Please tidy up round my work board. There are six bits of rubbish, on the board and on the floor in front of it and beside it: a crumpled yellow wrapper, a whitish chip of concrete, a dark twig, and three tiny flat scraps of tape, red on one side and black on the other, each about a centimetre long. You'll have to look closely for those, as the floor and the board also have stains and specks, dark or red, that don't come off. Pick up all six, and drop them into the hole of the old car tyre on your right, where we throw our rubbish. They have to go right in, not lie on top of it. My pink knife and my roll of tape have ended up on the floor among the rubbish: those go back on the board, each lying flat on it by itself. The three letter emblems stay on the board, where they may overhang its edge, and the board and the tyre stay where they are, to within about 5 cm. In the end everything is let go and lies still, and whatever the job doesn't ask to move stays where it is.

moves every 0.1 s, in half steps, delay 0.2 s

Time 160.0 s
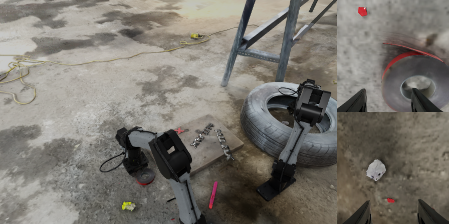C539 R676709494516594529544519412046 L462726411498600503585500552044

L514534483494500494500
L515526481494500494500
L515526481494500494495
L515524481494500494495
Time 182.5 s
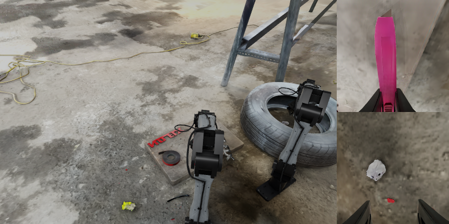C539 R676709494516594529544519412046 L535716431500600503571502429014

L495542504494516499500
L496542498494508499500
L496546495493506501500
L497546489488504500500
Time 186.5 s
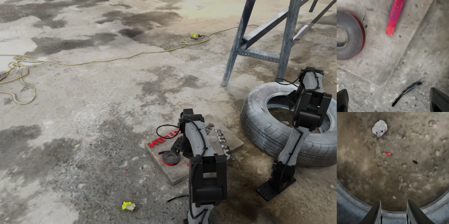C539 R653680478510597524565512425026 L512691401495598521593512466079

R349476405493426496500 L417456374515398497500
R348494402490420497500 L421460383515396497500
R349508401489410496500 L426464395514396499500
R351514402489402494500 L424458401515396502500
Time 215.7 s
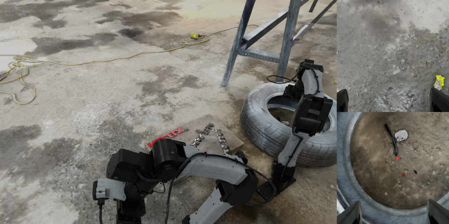C539 R648673479513592537590505456065 L463656329445583489480500598079

R352520400505452491500
R355526399505446491500
R358532401505438491500
R362536403507434492500
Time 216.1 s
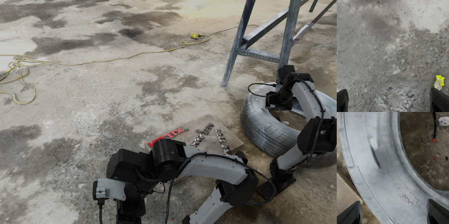C539 R615672462498588547600504496065 L463656329445583489480500598079

R364540407507430495500
R366540412509430496500
R367542415511432497500
R367546415511434497500
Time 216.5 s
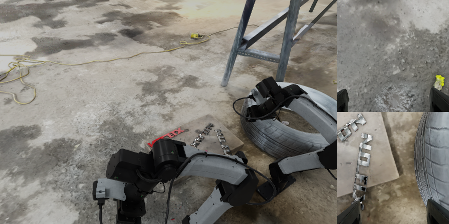C539 R587676446474585545589503545065 L463656329445583489480500598079

R370548417512440500500
R371552419510446499500
R373558420510454499500
R373562420508458498500
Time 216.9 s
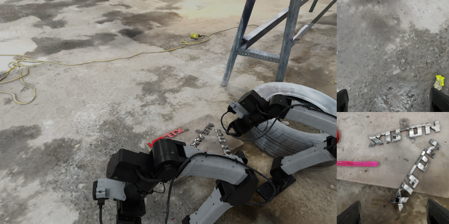C539 R560680431452580536563503577065 L463656329445583489480500598079

R374566421508466498500
R374562421509470500500
R374562421511474501500
R372554425511478504500
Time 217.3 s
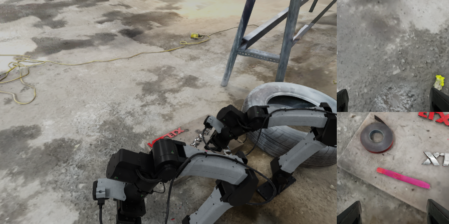C539 R536687418443578526544503590065 L463656329445583489480500598079

R365542425510482508500
R360534427510484510500
R358536426509488512500
R359540424509488512500
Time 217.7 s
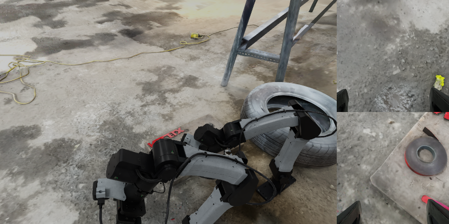C539 R512697405437575519531502595065 L463656329445583489480500598079

R359544424509490512500
R360546423509492512500
R362550424509494512500
R363552425509496512500
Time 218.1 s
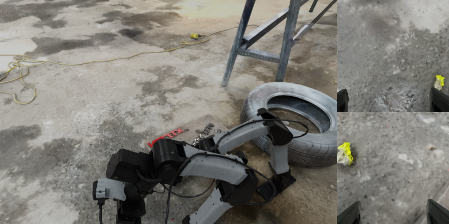C539 R486706391430570515522502597065 L463656329445583489480500598079

R380550436508498511500
R397546443508500511500
R430532461507500508500
R457522474506502506500
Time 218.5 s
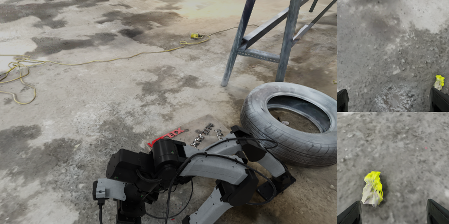C539 R463716379425565512518502598065 L463656329445583489480500598079

R484510487505502503500
R495504493504504500500
R501504494505504498500
R503504495505504498500
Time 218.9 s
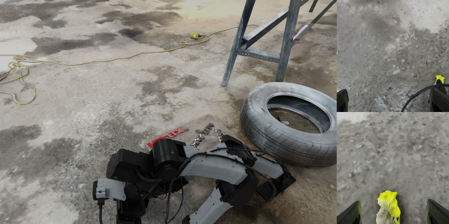C539 R457718376423563512517502598065 L463656329445583489480500598079

R506510497505504498500
R507512495505504498500
R507512495
R505512498
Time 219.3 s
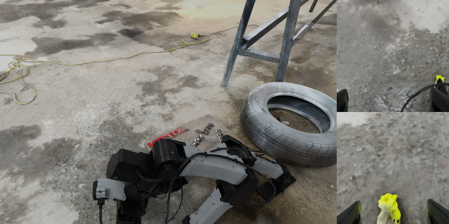C539 R457717376423562513518501598065 L463656329445583489480500598079

R504510502
R503508504
R503506504
R504504502
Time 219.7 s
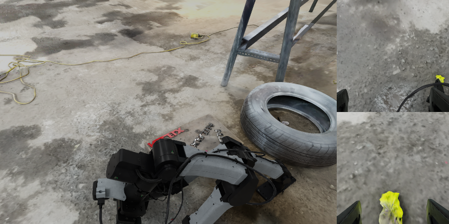C539 R457718376423563515519500598065 L463656329445583489480500598079

R502504501
R502504501
R502504501
R502504501
R502504501
R502504501
R502504501
R502504501
R502504501
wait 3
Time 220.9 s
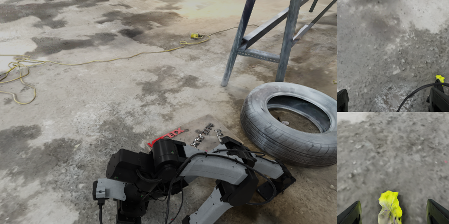C539 R457718376424563515519499598065 L463656329445583489480500598079

hold
R497520496
R491540495
R493560496
R495570497
R496554498
R494536499
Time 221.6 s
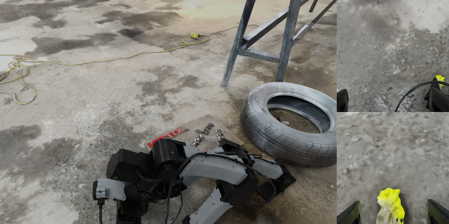C539 R457727376424564515519499598065 L463656329445583489480500598079

R494516499
R495506497
R496502498498500504495
R496502498499500502495
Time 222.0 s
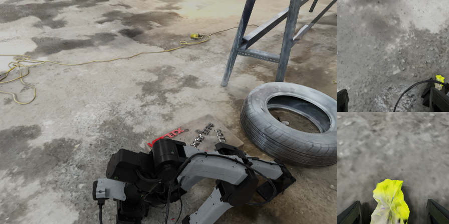C539 R457732376425564515519499598065 L463656329445583489480500598079

R498502499499500502490
R496500498499500502490
R496500498499500502490
R498500499499500502490
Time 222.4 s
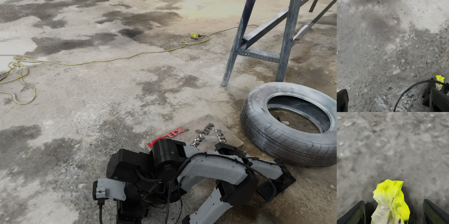C539 R457732376424564515519499598052 L463656329445583489480500598079

R498500499499500502490
R498500499499500502490
R498502499500500500490
R498502499500500500490
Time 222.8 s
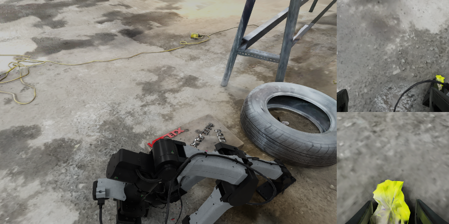C539 R457732376424563515519499598039 L463656329445583489480500598079

R498500499500500500490
R498500499500500500490
R498500499500500500490
R498500499500498500495
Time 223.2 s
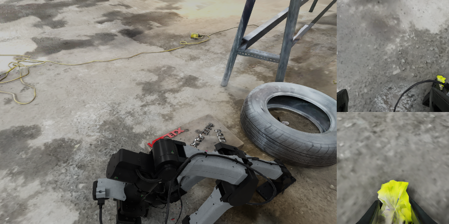C539 R457732375424563515519499598029 L463656329445583489480500598079

R498500499500498500495
R500496500500498500495
R500494500500498500505
R503478499
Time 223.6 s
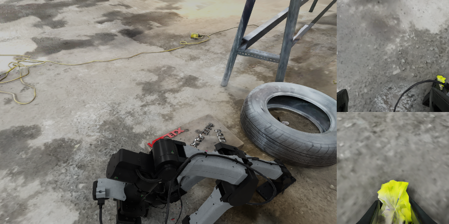C539 R457732375424563515519499598029 L463656329445583489480500598079

R507464499
R516450500
R526436503
R529428505
R526420503
R516420500498498508500
R510418499497498510500
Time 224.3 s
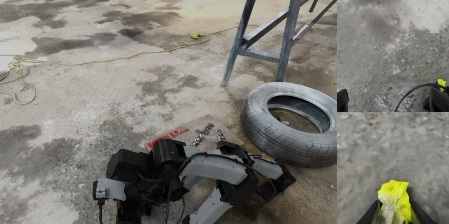C539 R461732377427566516519498598029 L463656329445583489480500598079

R504422497497498510500
R500426496497498510500
R500430496497498510500
R498432495497498510500
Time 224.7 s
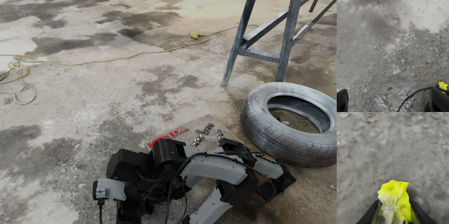C539 R462730377427566516519498598029 L463656329445583489480500598079

R498432495497498510500
R498430495497498510500
R497434496497500510500
R497450496498500508500
R499476497
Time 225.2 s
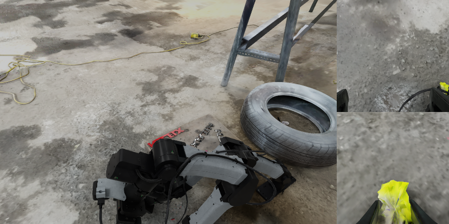C539 R462724377425564515519499598029 L463656329445583489480500598079

hold
R504512497
R503510499
R501508498
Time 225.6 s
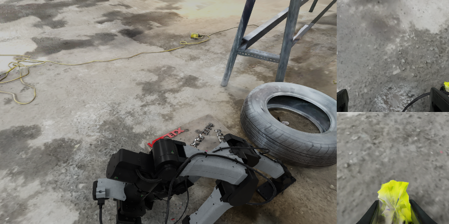C539 R462720377424563515519500598029 L463656329445583489480500598079

R501506498
R500506500
R500504500
R500506500
R500504500
R500504500
R509496505
R518486510499500497500
R545460522497502496500
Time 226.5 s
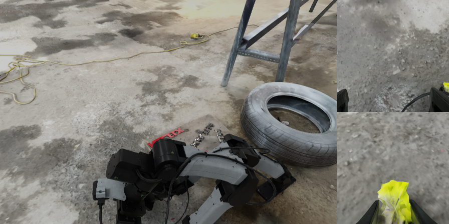C539 R463722377425564515519499598029 L463656329445583489480500598079

R565420536496504498500
R592388553495508502500
R612378566494510503500
R628394582494514499500
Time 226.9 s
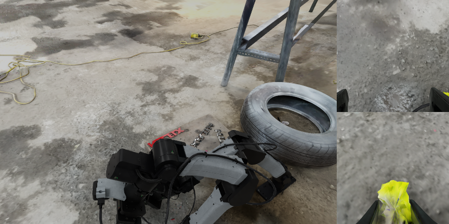C539 R475717379429569515519498598029 L463656329445583489480500598079

R636414589493516496500
R640430586492516493500
R643438584492518493500
R642440583491520495500
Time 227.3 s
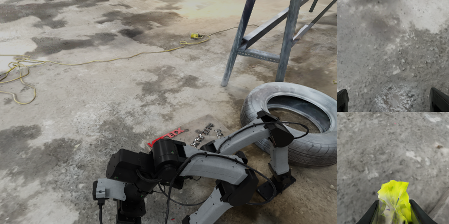C539 R499702392433572518526499597029 L463656329445583489480500598079

R643442581492522498500
R643448581492526498500
R644454582491528495500
R644458582491532495500
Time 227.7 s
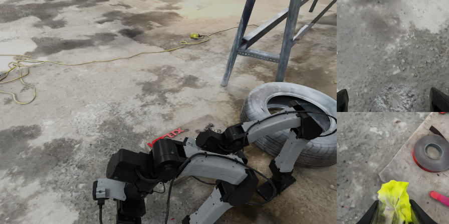C539 R529692407440577524539501592029 L463656329445583489480500598079

R643460581490536497500
R644462579490544497500
R644466579490548497500
R644470579490558497500
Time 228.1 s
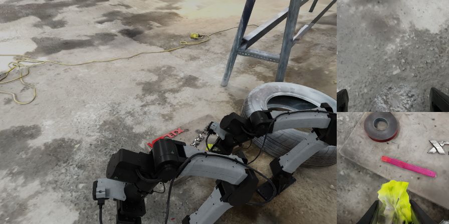C539 R556685421451581532558503581029 L463656329445583489480500598079

R644470578489566499500
R644466579490578501500
R641458580493584505500
R636452580494590506500
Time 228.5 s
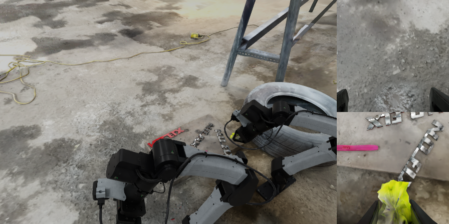C539 R581683433469585542582503557029 L463656329445583489480500598079

R636454577494592506500
R637458575496592507500
R638466576494590506500
R643472577492582507500
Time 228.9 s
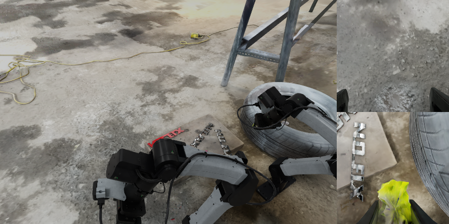C539 R607677446494586550600506501029 L463656329445583489480500598079

R646474579490576506500
R648478580492564507500
R651478583496556507500
R653482587498546508500
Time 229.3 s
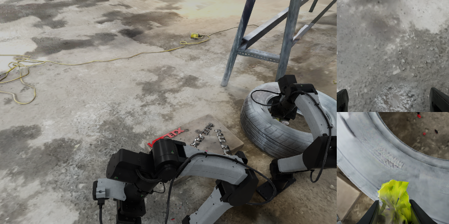C539 R636676459517591538584507446029 L463656329445583489480500598079

R655482588501540507500
R657490589501532507500
R658500587501528507500
R640510577501520507500
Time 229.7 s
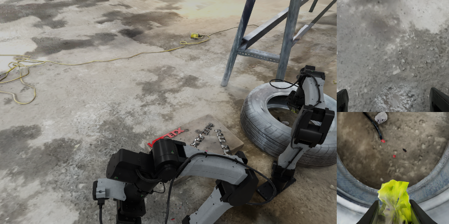C539 R663676472521594528565508425029 L463656329445583489480500598079

R623518568502514505500
R585516549503506504500
R560512533504502502500
R536502522504500500516
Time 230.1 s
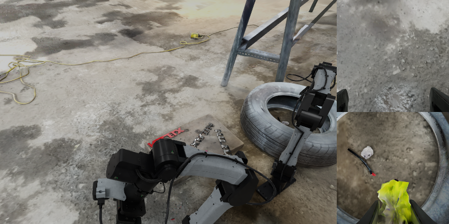C539 R680681482519595524557509418029 L463656329445583489480500598079

R525494516505498498516
R520492513505498496510
R518492512505498496500
R519494511505498496500
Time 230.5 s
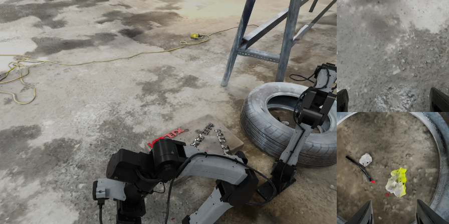C539 R681681483519595524556510418043 L463656329445583489480500598079

R519494511
R516496509
R511498506
R504500505
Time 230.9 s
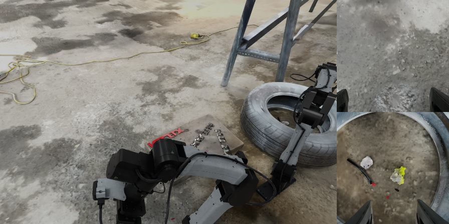C539 R683680483520594526557511418044 L463656329445583489480500598079

hold
R492470489507500495526
R483440477512500491526
R475412466518500487513
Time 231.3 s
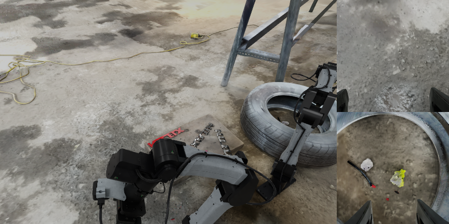C539 R684680484520594526557511419057 L463656329445583489480500598079

R467392457523500483500
R473422462516500488500
R481460473507500495500
R488492484
